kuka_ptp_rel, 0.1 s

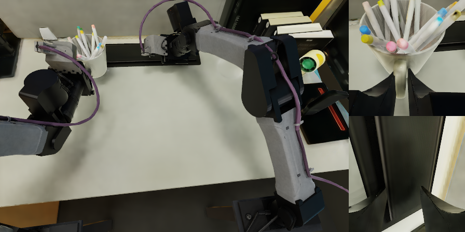R joints 22 145 118 -28 -1 -71, 579 -108 19, 53 24 -82, 84 -1 54, 47. L joints -19 103 33 61 -11 -1, 438 193 112, 98 -13 -15, -14 -99 -1, 13. Camera 46 5 580, 43 -11 -90, -11 -99 7

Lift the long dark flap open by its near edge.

R: PTP_REL {A1 -0.02, A2 -0.24, A3 0.42, A4 -0.55, A5 -0.05, A6 -0.04}
L: GRIP(0.0)
